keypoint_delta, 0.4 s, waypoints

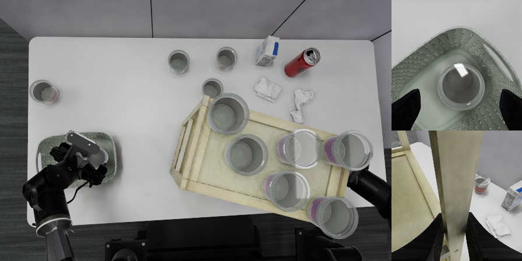R 356 661 23, -67 42 61, 68 0 74, 21. L -202 811 -10, 13 96 23, 85 1 -53, 83. Camera 935, 11 99 8, 99 -11 0

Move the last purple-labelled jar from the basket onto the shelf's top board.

R500500500503500503497500496 L498556500507499495498503497
